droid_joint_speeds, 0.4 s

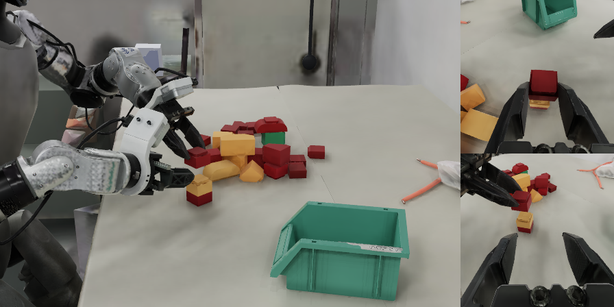R joints -10 -49 -5 -29 41 36 35, 279 -109 97, 58 72 -38, 77 -63 -1, 51. L joints -47 36 -25 -26 -60 62 12, 311 -7 91, 56 -64 -52, -75 -66 1, 31. Camera 307 -1015 516, 6 92 -39, 100 -6 0

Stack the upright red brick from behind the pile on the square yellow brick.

[0.00, 0.00, 0.00, 0.00, 0.00, 0.00, 0.00, 0.37, 0.09, 0.00, -0.13, 0.07, 0.18, -0.20, -0.10, 1.00]
